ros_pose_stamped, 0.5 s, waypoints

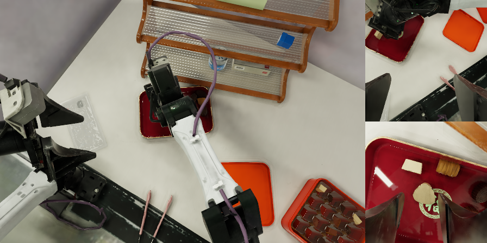R 349 178 50, 36 46 -81, 78 -62 -1, 45. L 135 213 319, 70 -56 -44, -50 -83 24, 86. Camera 150 -2 761, 23 14 -96, 51 -86 0
right_pose: {position: {x: 0.3495, y: 0.1776, z: 0.0501}, orientation: {x: -0.857, y: -0.412, z: -0.276, w: 0.137}}
right_gripper: {position: 0.0454}
left_pose: {position: {x: 0.1347, y: 0.2128, z: 0.3188}, orientation: {x: 0.832, y: -0.167, z: 0.472, w: 0.240}}
left_gripper: {position: 0.0862}

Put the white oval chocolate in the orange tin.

right_pose: {position: {x: 0.3518, y: 0.1750, z: 0.0300}, orientation: {x: -0.861, y: -0.409, z: -0.271, w: 0.133}}
right_gripper: {position: 0.0455}
left_pose: {position: {x: 0.1343, y: 0.2122, z: 0.3186}, orientation: {x: 0.834, y: -0.167, z: 0.471, w: 0.236}}
